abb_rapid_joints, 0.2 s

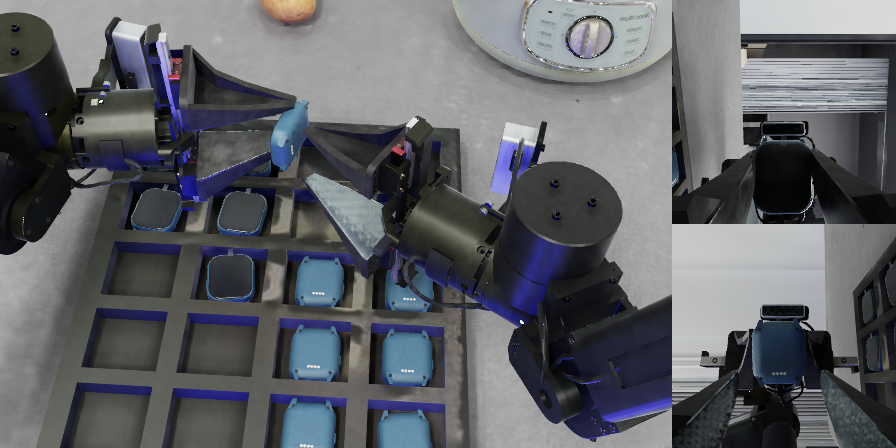R joints 35 114 45 70 -29 89, 358 51 157, 44 90 0, 0 0 -100, 52. L joints -6 115 47 70 69 -90, 388 87 159, 24 -97 1, 0 1 100, 38. Camera -34 -38 625, 58 11 -80, 19 -98 0
T_ROB_R: MoveAbsJ [35.5,114.4,45.4,70.2,-28.9,88.8], vmax, fine, tool0;
T_ROB_R: g_MoveTo 52.0;
T_ROB_L: MoveAbsJ [-5.9,115.1,46.8,70.3,68.6,-90.0], vmax, fine, tool0;
T_ROB_L: g_MoveTo 37.6;

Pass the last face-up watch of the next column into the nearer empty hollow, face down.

T_ROB_R: MoveAbsJ [36.9,116.4,48.8,69.0,-27.6,87.4], vmax, fine, tool0;
T_ROB_L: g_MoveTo 27.4;
